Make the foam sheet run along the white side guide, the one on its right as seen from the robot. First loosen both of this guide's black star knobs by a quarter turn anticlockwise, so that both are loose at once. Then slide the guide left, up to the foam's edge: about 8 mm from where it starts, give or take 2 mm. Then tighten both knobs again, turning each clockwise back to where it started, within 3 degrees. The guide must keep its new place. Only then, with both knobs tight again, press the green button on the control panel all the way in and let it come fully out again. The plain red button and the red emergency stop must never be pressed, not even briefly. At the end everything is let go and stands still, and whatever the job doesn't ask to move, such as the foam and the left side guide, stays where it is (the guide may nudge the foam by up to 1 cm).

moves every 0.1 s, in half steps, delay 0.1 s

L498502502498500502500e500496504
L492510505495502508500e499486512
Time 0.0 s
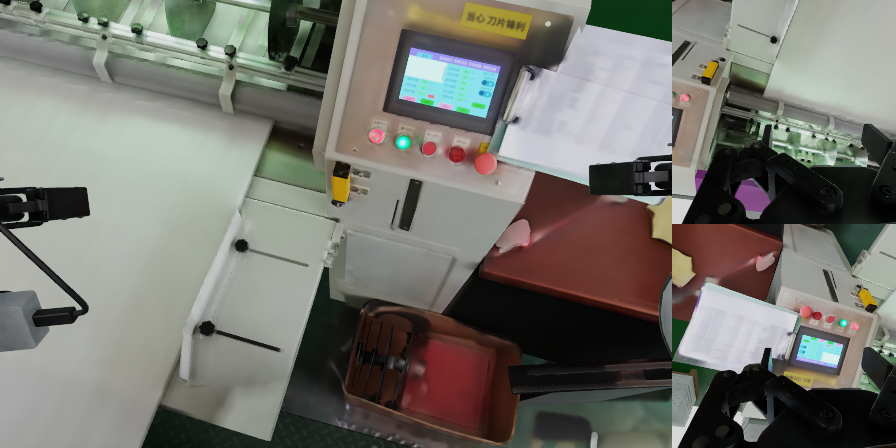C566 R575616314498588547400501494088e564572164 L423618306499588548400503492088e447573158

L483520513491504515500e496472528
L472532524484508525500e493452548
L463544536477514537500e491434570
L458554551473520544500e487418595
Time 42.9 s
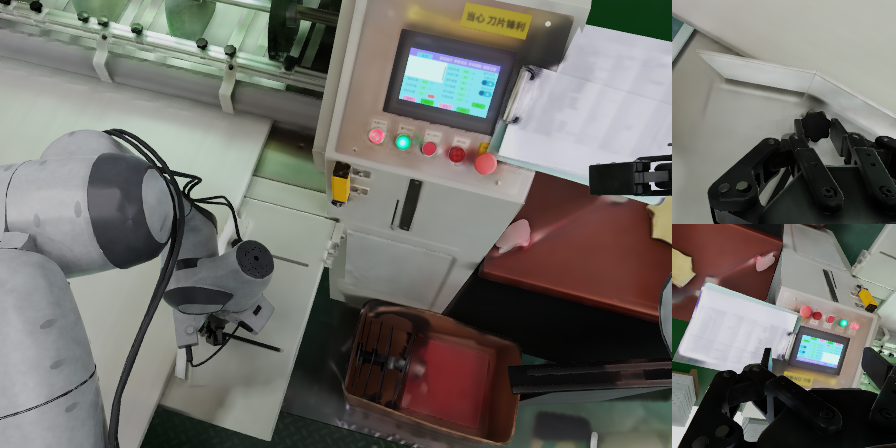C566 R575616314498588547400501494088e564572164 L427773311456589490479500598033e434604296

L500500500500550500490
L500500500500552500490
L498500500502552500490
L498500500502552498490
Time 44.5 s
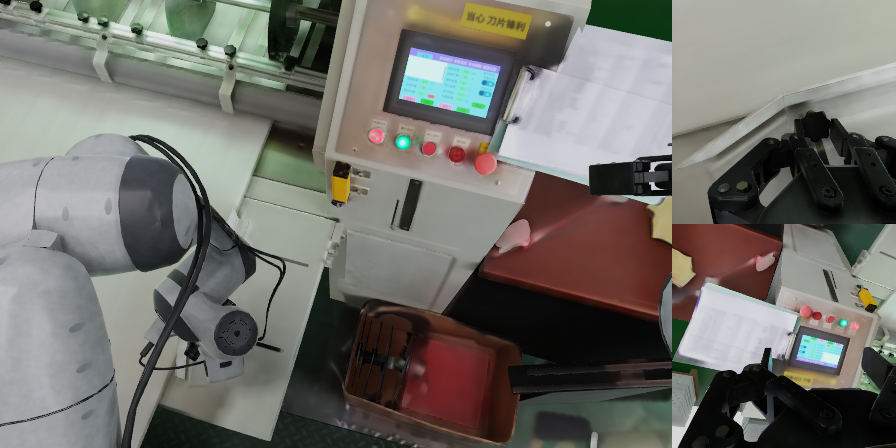C566 R575616314498588547400501494088e564572164 L427773311462590523554501584033e439603296

hold
L500500502502502500517
L500500502502502500517
L500500502502502500517
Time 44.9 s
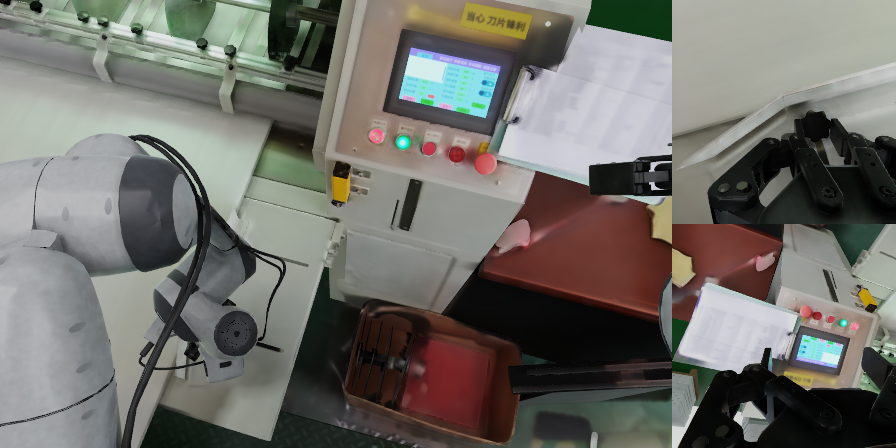C566 R575616314498588547400501494088e564572164 L427773311462590524554501584036e439603296

L498500502502502500510
L498498500502492500500
L500498500502480500500
L500498500500466500500
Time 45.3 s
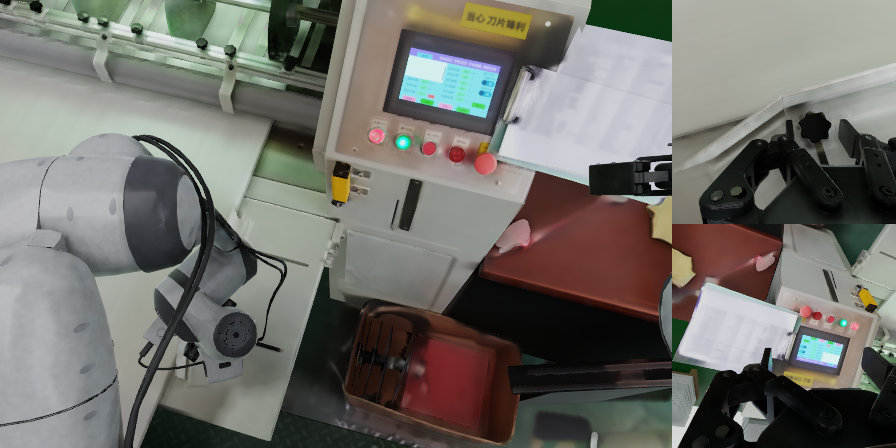C566 R575616314498588547400501494088e564572164 L427773311462589524554500584049e440603296

L500498500500456500500
L502498502498452500500
L504500502498450498500
L506500502498450498500
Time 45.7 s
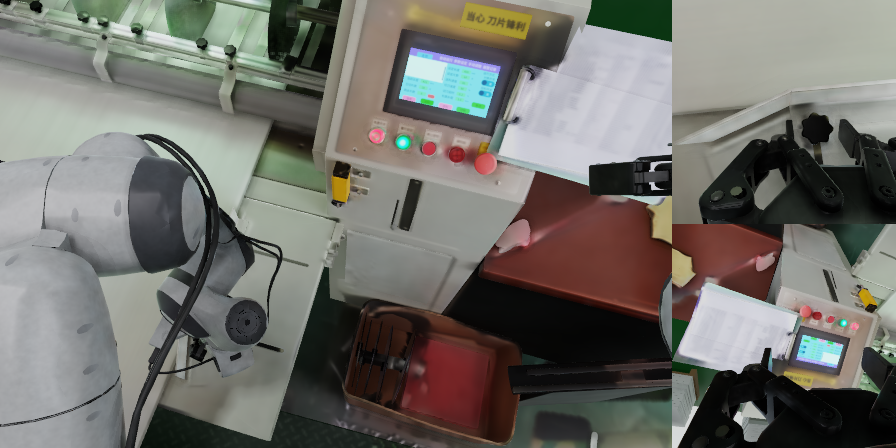C566 R575616314498588547400501494088e564572164 L426772311457588517536499593049e441603296

L506502502496450498500
L506504500496452496500
L508506501494452496500
L508506501494452494500
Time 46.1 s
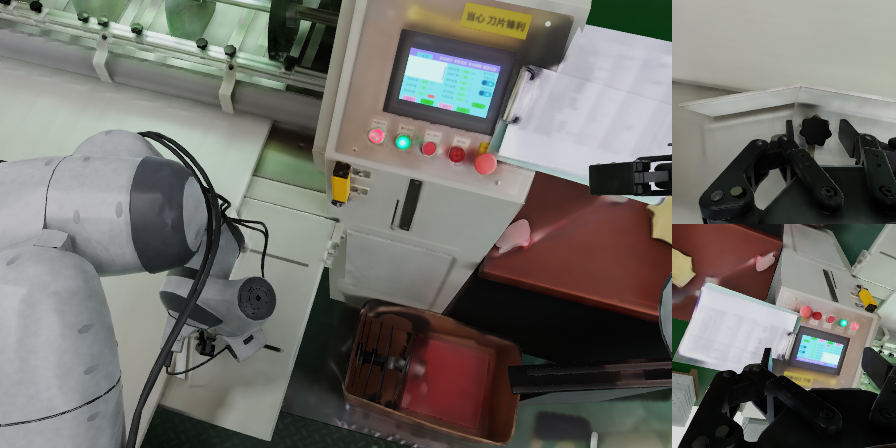C566 R575616314498588547400501494088e564572164 L426772311452588507511498599049e441603296

L508508501494450494500
L506508500497452492500
L504510500496454494500
L502510500494468494500
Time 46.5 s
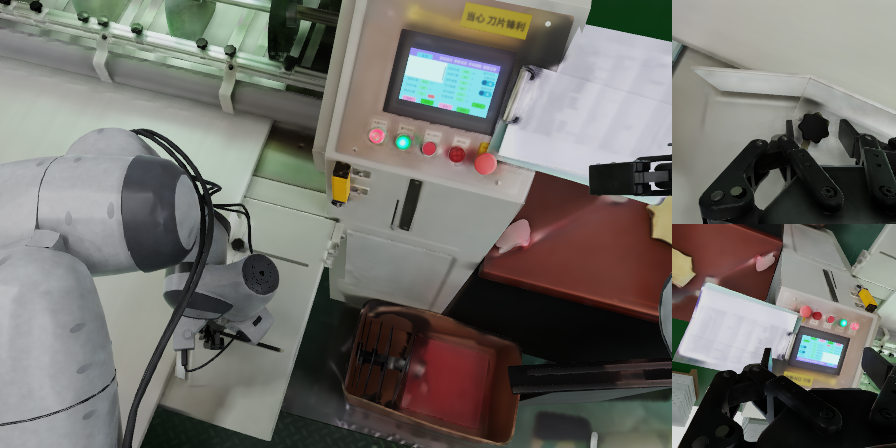C566 R575616314498588547400501494088e564572164 L427772311453588496486497599049e440603296

L502508500494480496500
L502508500494490496500
L504506500494496496500
L504504500494498496500
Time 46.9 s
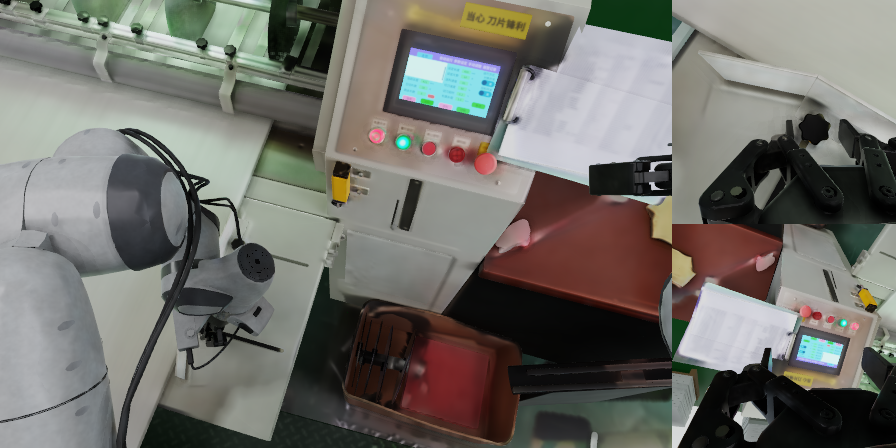C566 R575616314498588547400501494088e564572164 L426772311455589491476497597049e437604296

L504504500494498496500
hold
hold
hold
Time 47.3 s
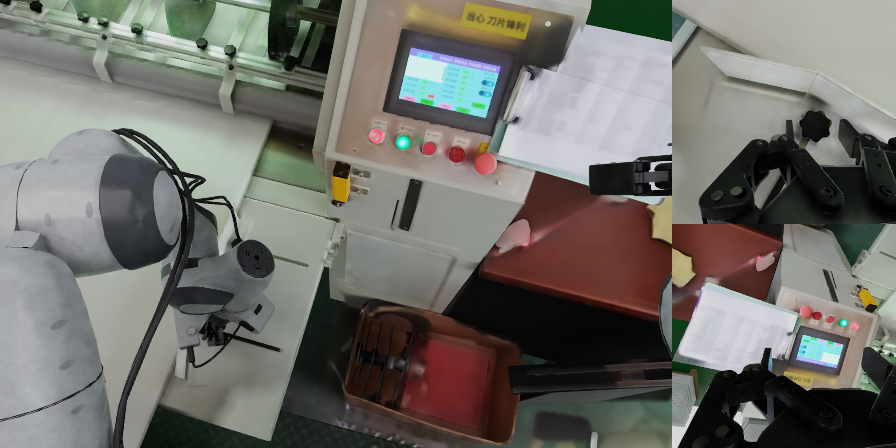C566 R575616314498588547400501494088e564572164 L427773311456589489475499597049e436604296

hold
hold
hold
hold
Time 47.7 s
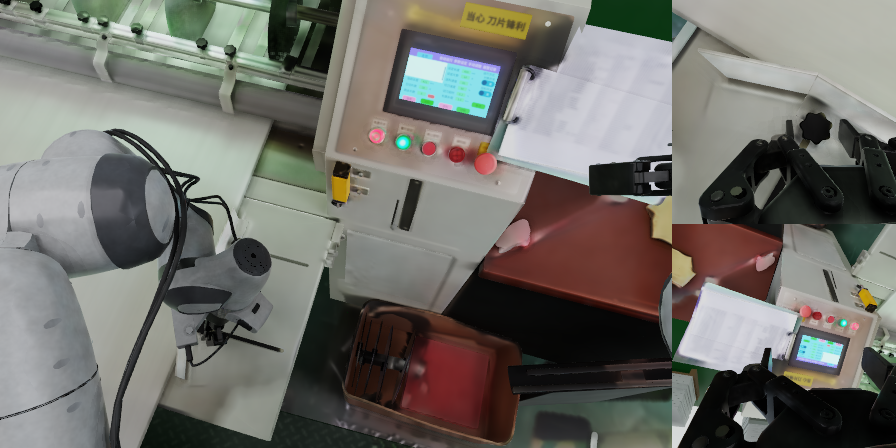C566 R575616314498588547400501494088e564572164 L427773311457589488475501597049e434604296

L502498502502500502460
L500498502504502502460
L500498502504502502460
L500498502504502502464
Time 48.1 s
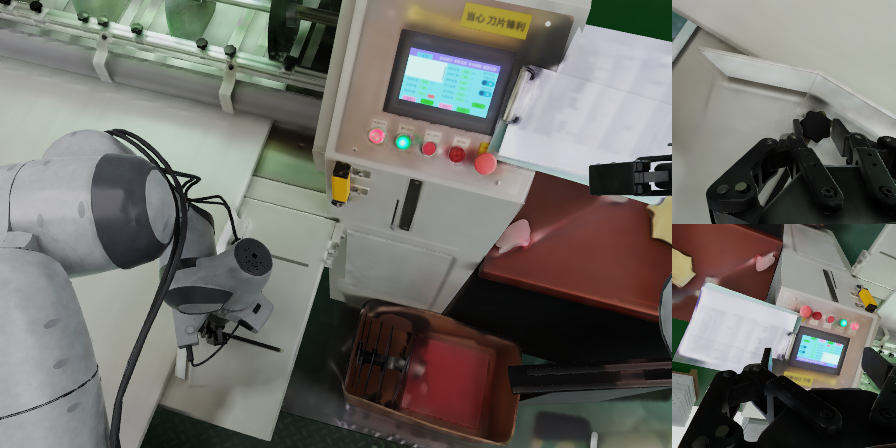C566 R575616314498588547400501494088e564572164 L427773311457589488475501597034e434604296

L500498500504512502467
L500498500504520502467
L500498500504532502467
L500498500504540500490
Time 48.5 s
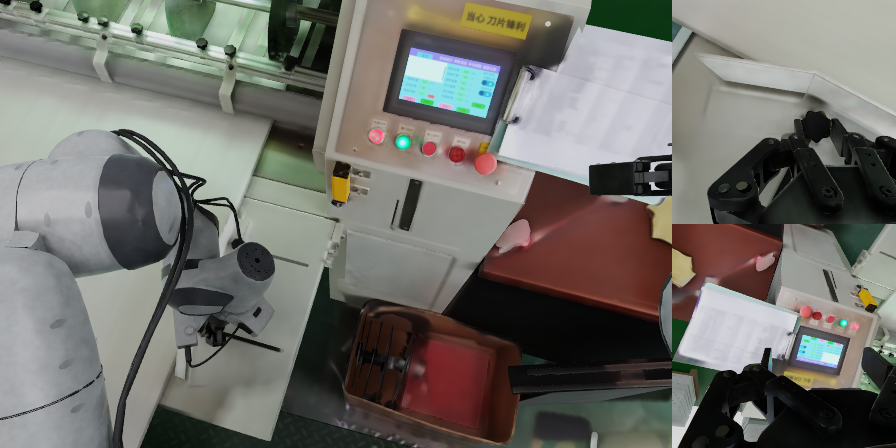C566 R575616314498588547400501494088e564572164 L427773311455589491482500598033e436604296

L500498500504544498490
L500498500502546498490
L500498500502546496490
L500498500502546496490
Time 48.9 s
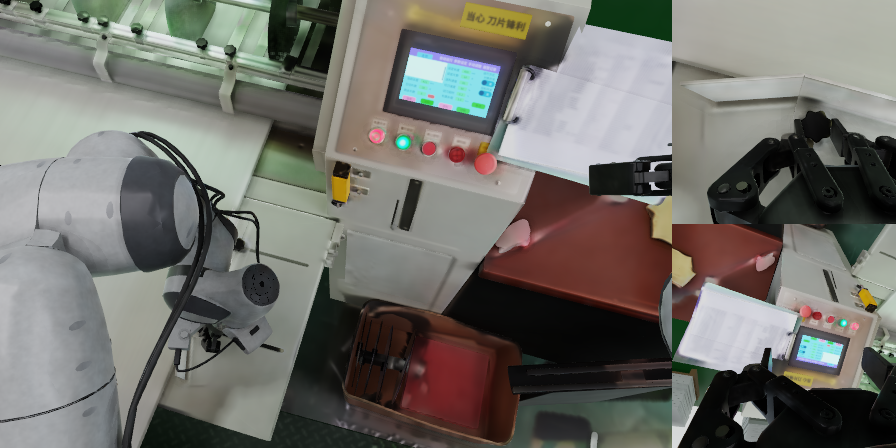C566 R575616314498588547400501494088e564572164 L427773311453588503506500600033e440604297

L500498500500546494490
L500498500500546494490
L500498500500546494490
L500498500500546494490
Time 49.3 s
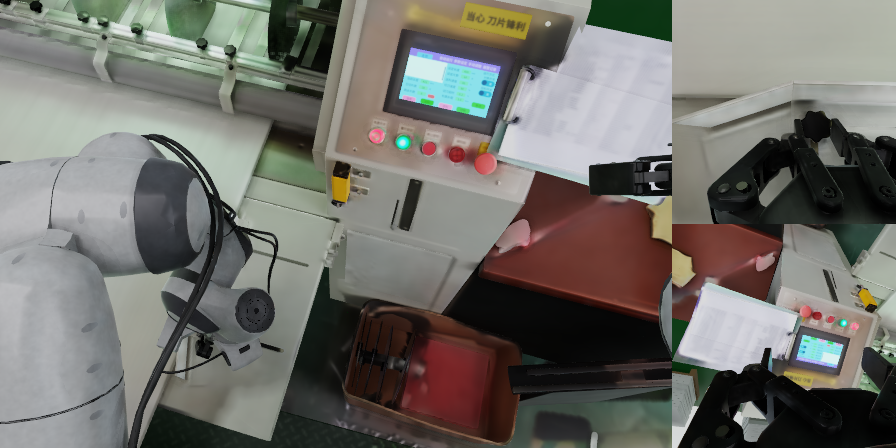C566 R575616314498588547400501494088e564572164 L427773311455588515531500595033e442604297

L500498500500544496490
L500498498500542496490
L500498500500528498490
L500498500500514498490
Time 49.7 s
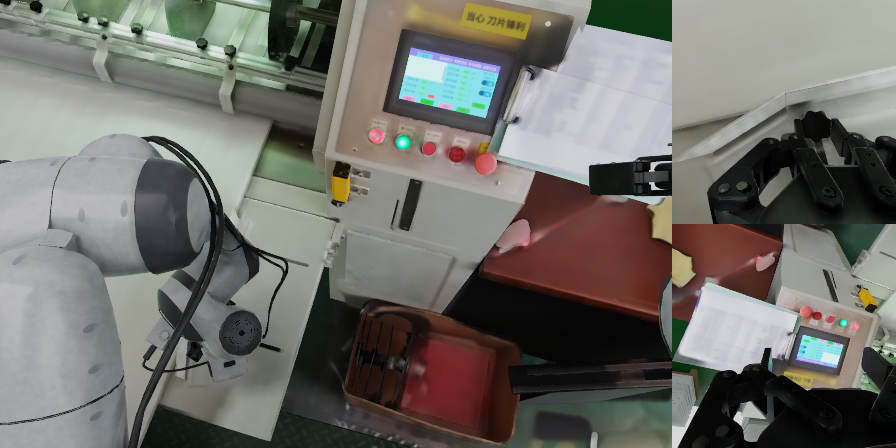C566 R575616314498588547400501494088e564572164 L427773311461589524552500586033e442604297

L500498500500506498490
L500498500500506498490
R487518515498500500460 L500498500500506498517
R474538530496500500460 L500498500500506498517
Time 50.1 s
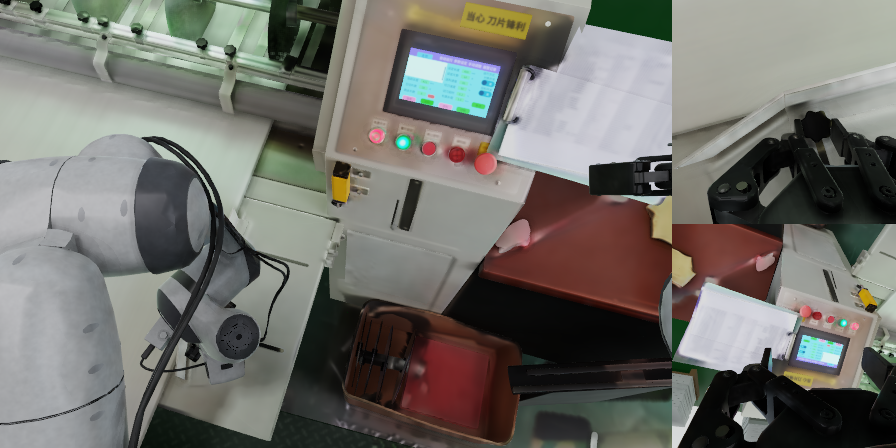C566 R575616314498588547400501494087e564572165 L427773311461589525554500584033e442603297

R459558545496498500460 L500498500500506498517
R446572558494500502460 L500498498500504498509
R439580564494500502460 L498498496
R452562551496500504460 L498498494
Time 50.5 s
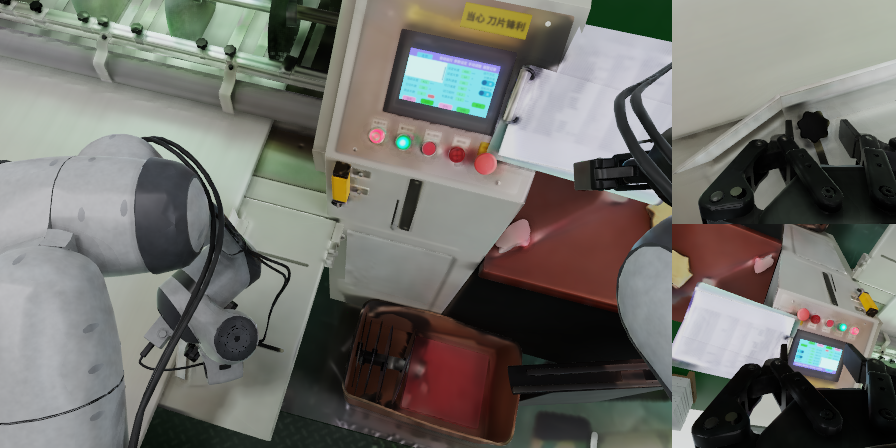C566 R571623318499590544400503493054e565567169 L427773311462589526556500583050e442603297

R452560551496500504460 L505486492
R450560553498502504460 L511472489
R444564556498502504469 L517460487
R453552545498502504478 L517460489
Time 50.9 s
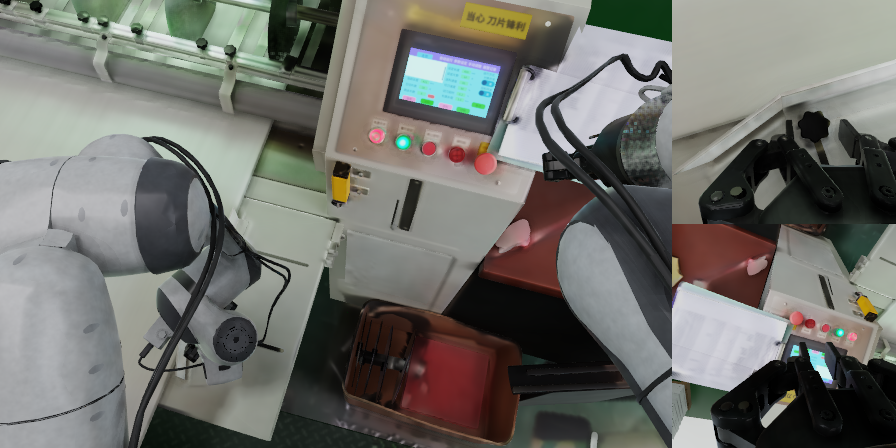C566 R565631325499591542400503492018e566560179 L428773311463589526557499582050e442603296

R453556547496502504487 L528442494
R450558553 L538426497
R444560560496502504500 L548412497498494500500
R452548551 L540424497
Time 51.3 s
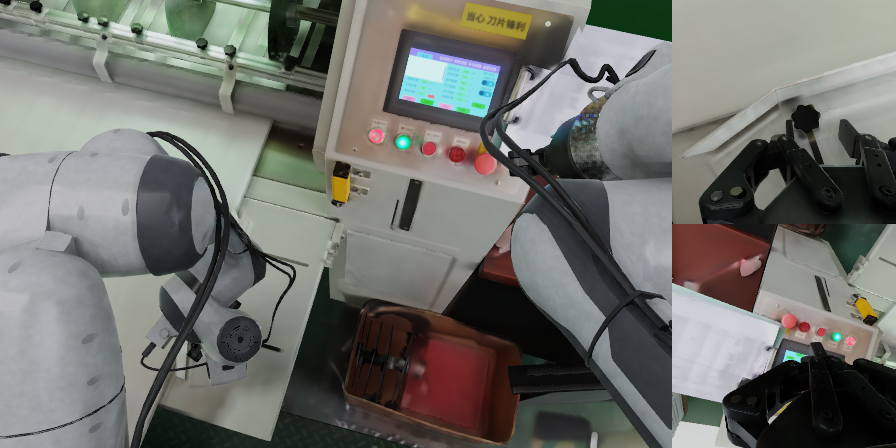C566 R560640331499592540400503492000e565554189 L431768311463589527556498583050e445598295

R452550553 L546422507
R450552557496502504500 L549422513496498502500
R444560562 L555418520494496502500
R450550551 L543432517
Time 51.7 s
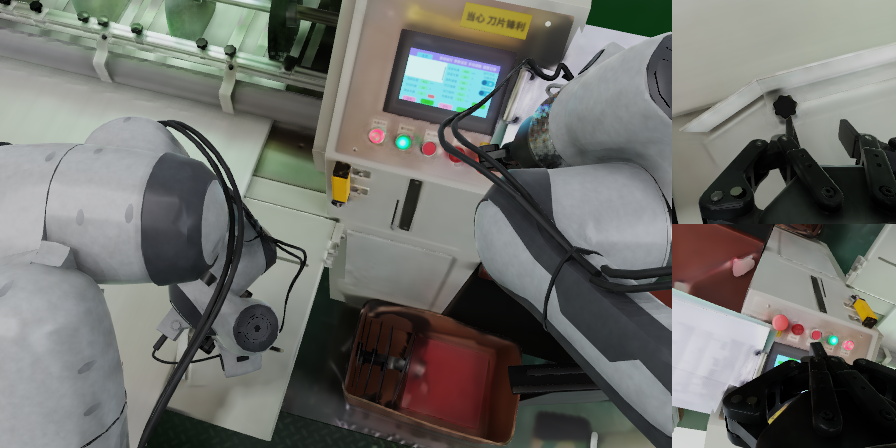C566 R554648337499593538400503491000e564549201 L438759313462589527554498584050e450590291

R450554555496500504500 L546432525
R450556557 L548436529494498502500
R446560562496502504500 L554434536494496502500
R452550551 L544446527
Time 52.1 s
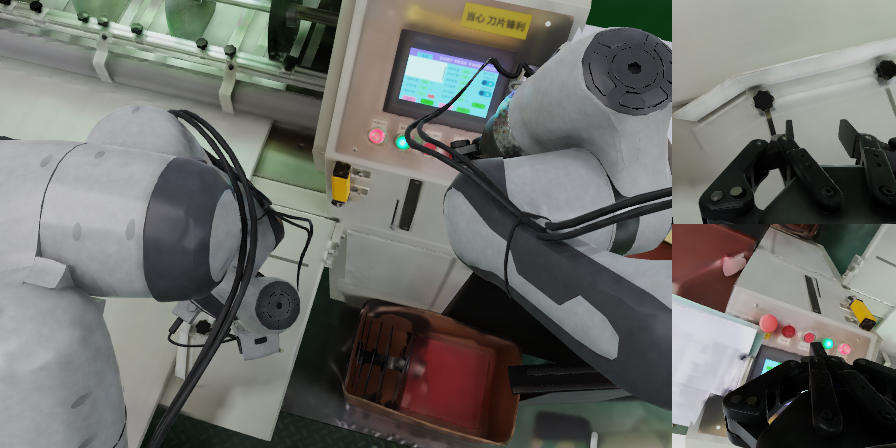C566 R549655343498594535400502490000e562546215 L446751319461589525553499585050e454584287

R452554555496502504500 L531460516
R452558559 L514476501
R449564565496500502500 L503488490494500500500
R458552551 L499492488494500500500
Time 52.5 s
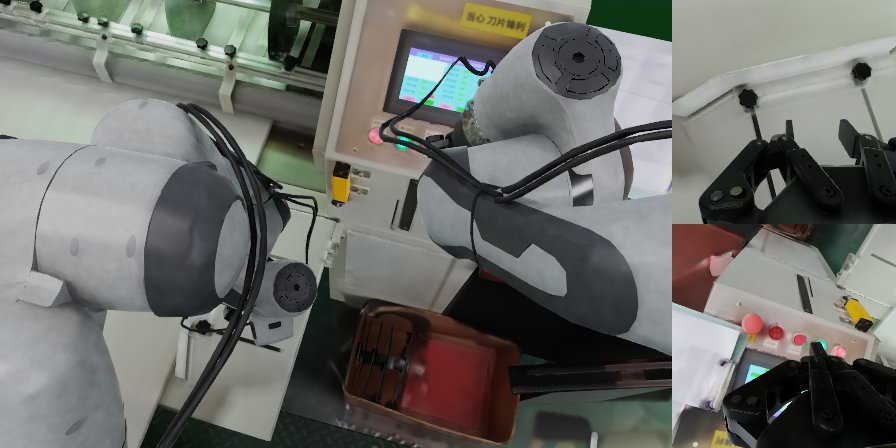C566 R542663349497595532400500490000e561546228 L450746323461588526552498585050e456580284

R458556555 L499490488494500500500
R456558559498502500500 L501490490494500500500
R454560559 L500490494
R458550551 L500490496
